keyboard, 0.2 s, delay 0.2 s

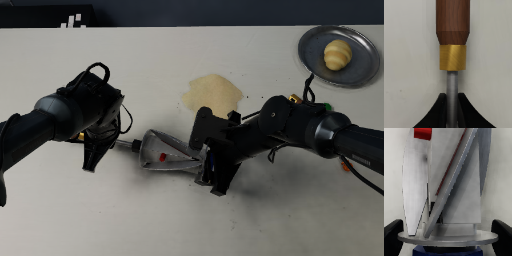R 28 598 264, -48 87 11, 24 1 97, 79. L -180 601 315, -18 96 20, 23 -16 96, 10. Camera 640, 0 87 49, 100 0 0

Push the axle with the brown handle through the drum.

R> x42 L> w1 z36
